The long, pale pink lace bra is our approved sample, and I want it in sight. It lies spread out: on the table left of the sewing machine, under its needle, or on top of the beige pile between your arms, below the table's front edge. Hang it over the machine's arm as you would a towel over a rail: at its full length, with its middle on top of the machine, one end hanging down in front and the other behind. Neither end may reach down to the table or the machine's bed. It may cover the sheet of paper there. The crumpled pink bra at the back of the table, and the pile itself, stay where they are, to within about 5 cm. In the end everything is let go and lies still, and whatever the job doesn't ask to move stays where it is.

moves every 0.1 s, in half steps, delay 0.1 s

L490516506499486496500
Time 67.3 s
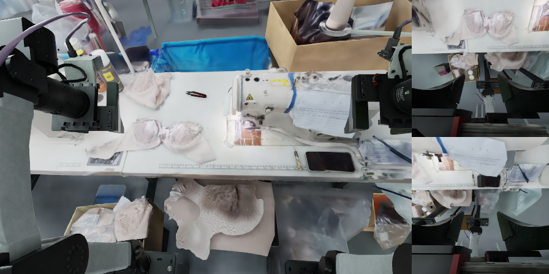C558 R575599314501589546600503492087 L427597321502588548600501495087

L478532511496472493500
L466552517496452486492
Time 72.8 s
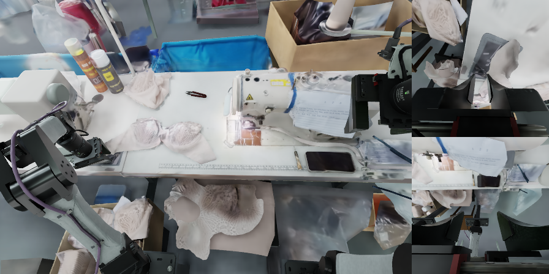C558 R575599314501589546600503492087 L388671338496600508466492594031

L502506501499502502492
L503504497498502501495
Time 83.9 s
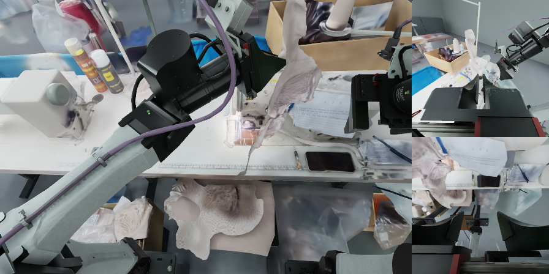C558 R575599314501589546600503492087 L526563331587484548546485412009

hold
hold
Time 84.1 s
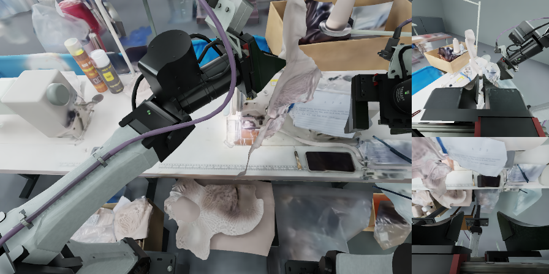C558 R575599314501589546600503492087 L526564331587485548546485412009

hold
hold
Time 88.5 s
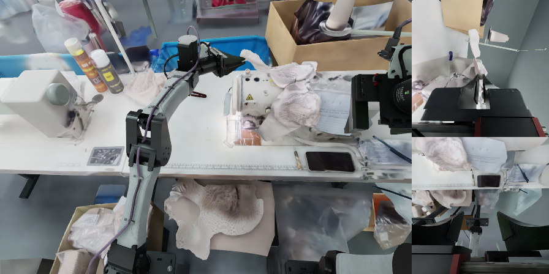C558 R575599314501589546600503492087 L517620403589512545504402520009

hold
hold
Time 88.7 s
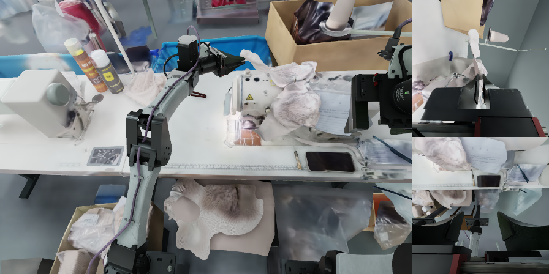C558 R575599314501589546600503492087 L517620403589512545504402520009

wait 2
L501500498500500500514
L501500498500500500506
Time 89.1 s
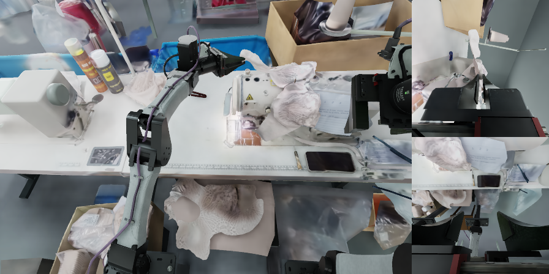C558 R575599314501589546600503492087 L517620403589512545504402520010

L497500497500500500513
L495500496500500500505
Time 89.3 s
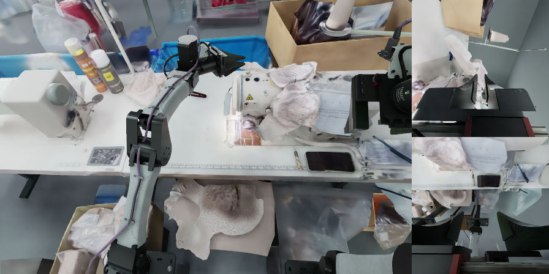C558 R575599314501589546600503492087 L517620403589512545504402520018

L486498492500500500513
L475496487500500500509
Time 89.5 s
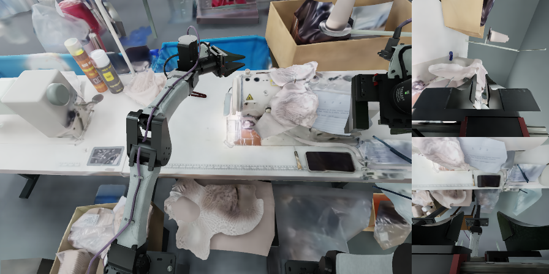C558 R575599314501589546600503492087 L517621403589513544504402521024

L458486478502500499511
L445452468511500497506
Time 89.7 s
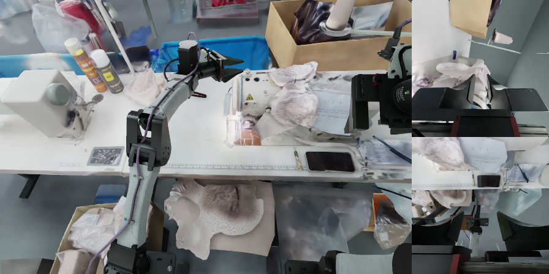C558 R575599314501589546600503492087 L516628402588517544505404527032

L435416459520498495510
L430394453528498495507
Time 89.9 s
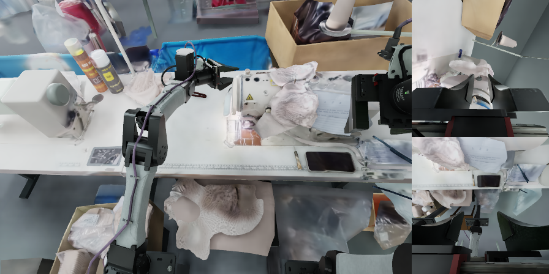C558 R575599314501589546600503492087 L511633401588521544506406533037

L429406449532494497513
L430434447532490498509
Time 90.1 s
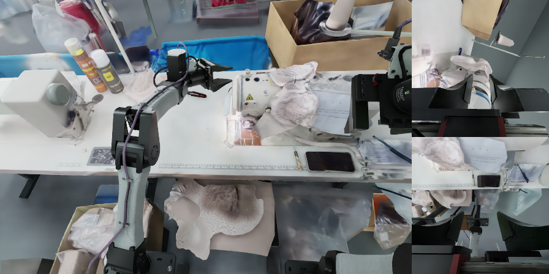C558 R575599314501589546600503492087 L505630398587519546505405532044

L428472445531484502516
L428492446532478505511
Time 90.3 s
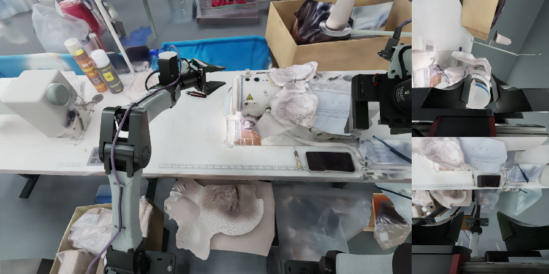C558 R575599314501589546600503492087 L499630394585519549504405531053

L425498450534472505517
L423494456537466508510
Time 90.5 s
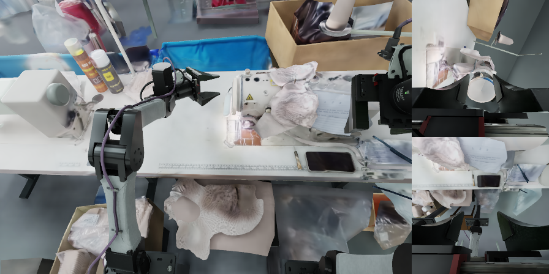C558 R575599314501589546600503492087 L493636388583520551504405532064

L423484464541464509516
L426480469541464509510
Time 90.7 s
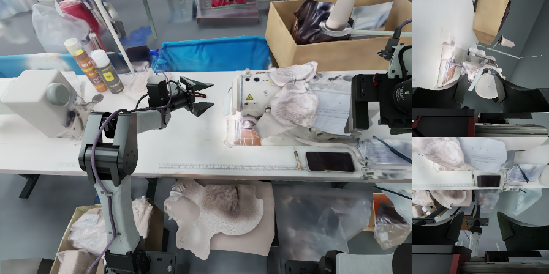C558 R575599314501589546600503492087 L488641383579522558503405531073

L434472475541468509511
L441470479539472509506
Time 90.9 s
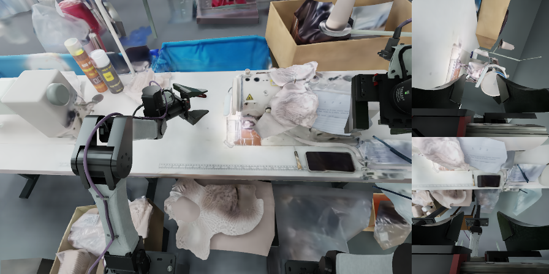C558 R575599314501589546600503492087 L482645380574522564503404529082

L461456491536480506500
L477444500532486505500
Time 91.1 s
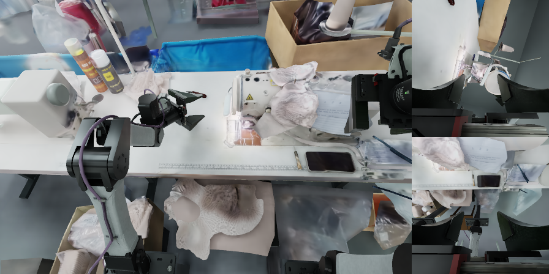C558 R575599314501589546600503492087 L478648378570521569503404526086

L488436505530490504500
L493440502526492505500
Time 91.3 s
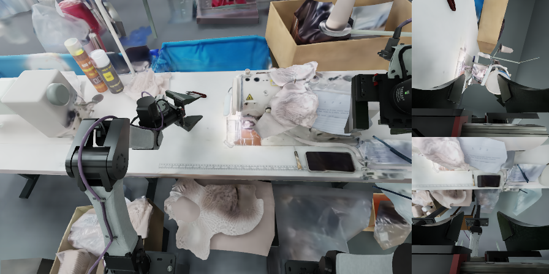C558 R575599314501589546600503492087 L477648378568519571503403523086

L494444500522494504500
L494448498520494503500
